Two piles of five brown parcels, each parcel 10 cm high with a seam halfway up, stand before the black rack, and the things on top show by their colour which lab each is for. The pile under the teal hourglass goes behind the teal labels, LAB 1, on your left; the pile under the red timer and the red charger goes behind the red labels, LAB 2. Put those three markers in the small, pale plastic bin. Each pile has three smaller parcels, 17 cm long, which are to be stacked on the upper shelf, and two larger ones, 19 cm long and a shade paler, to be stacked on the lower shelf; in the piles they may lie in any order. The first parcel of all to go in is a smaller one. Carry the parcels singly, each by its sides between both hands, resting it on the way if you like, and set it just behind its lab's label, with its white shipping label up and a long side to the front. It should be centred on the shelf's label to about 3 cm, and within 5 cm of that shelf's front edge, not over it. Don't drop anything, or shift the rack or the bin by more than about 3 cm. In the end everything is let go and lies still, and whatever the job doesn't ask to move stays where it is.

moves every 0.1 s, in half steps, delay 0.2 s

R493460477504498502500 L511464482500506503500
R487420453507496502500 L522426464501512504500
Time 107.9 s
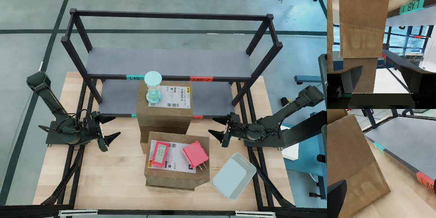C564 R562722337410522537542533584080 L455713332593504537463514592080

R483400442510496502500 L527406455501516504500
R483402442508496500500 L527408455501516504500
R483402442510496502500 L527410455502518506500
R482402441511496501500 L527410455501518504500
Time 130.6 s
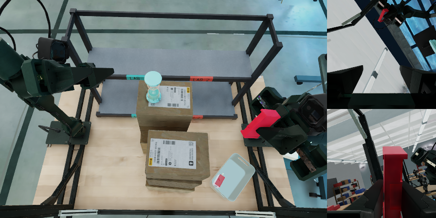C564 R542583283409460494482528594013 L473582311595469500526578557079

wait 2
R496508493503498497490
R486534469513494491490
R474570440525488483490
R465610416534482475490
R463652402542478466490
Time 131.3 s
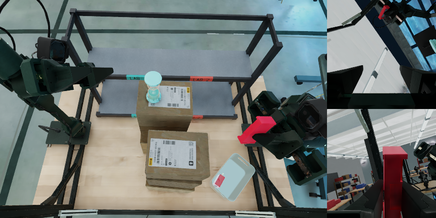C564 R539590278407466487480521596013 L473582311595468500526578557079

R471692395549474456490
R486726403555470448490
R508758418556468439490
R534778442556468434490
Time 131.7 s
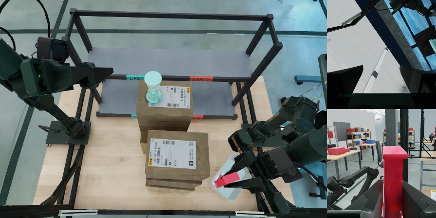C564 R534627258406503465465497594013 L473582311595468500526578557079

R564786473556470431490
R590780505557474428490
R611764538554478425490
R626734567551484425490
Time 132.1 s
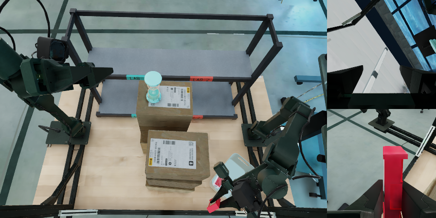C564 R546683253430559460441485580013 L473582311595468500526578557079

R635700586548488431490
R633660593543492437490
R622624592539496444490
R601586584532500455490
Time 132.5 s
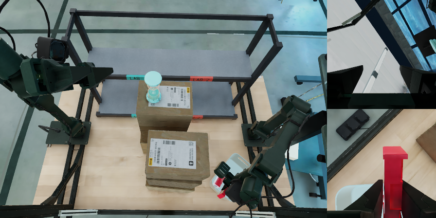C564 R573724269472594482429492570013 L473582311595468500526578557079

R577556565525500467490
R546528539514500482490
R518508514505500493490
R503500500
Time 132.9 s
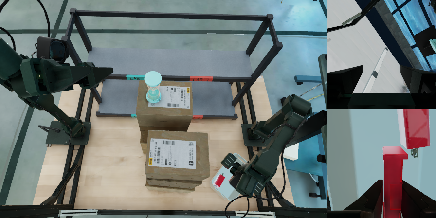C564 R589736283496600500428497569013 L473582311595468500526578557079

R500500500
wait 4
L503502500503498500500
L511514503514496501500
L519532507530494503500
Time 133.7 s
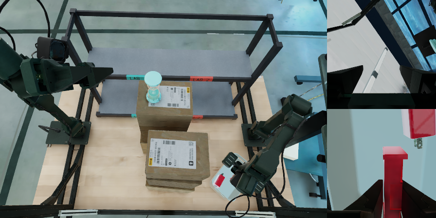C564 R590736283496600500428497569013 L473582311595468500526578557079

L529548514542490505500
L533562522553488506500
L534578526560488508500
L531590532563490511500
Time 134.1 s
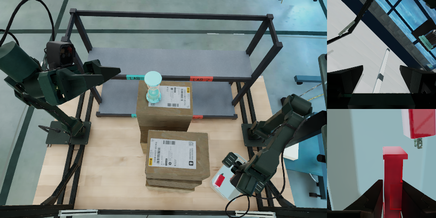C564 R590736283496600500428497569013 L478591314596471499519560577079

L528600537562490512500
L522602537557492510500
L516600534552494510500
L510588532543494510500
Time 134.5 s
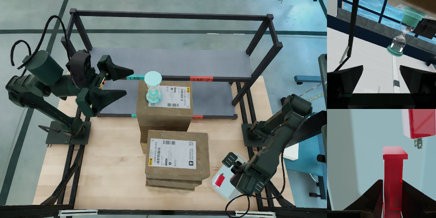C564 R590736283496600500428497569013 L484611322598481495510523597079

L504568526532496506500
L502544514520498504500
L500516506507500502500
hold
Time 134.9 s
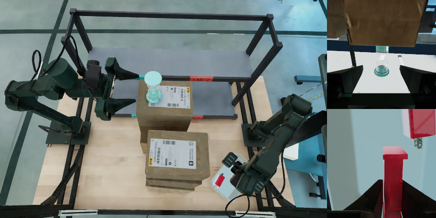C564 R590736283496600500428497569013 L485625327599487493507500600079

hold
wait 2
R500512503 L508502500
R501524501 L518502500
R501530504 L526504499
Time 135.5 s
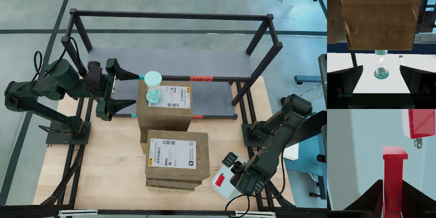C564 R590737283496600500428497569013 L486625327599487493507500600079

R501530504 L526504499
R500528503 L526504499
R500528503 L518500500
R501530504 L511502501
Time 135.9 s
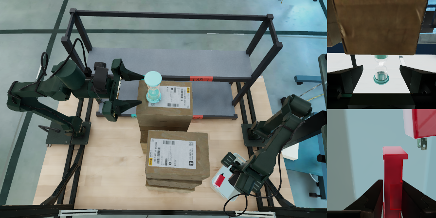C564 R590743284496600500428497570013 L491626327599487493507500600079

R501530504 L507500499
R501530504 L507502499
R500520500 L516502499
R500512500 L526500499
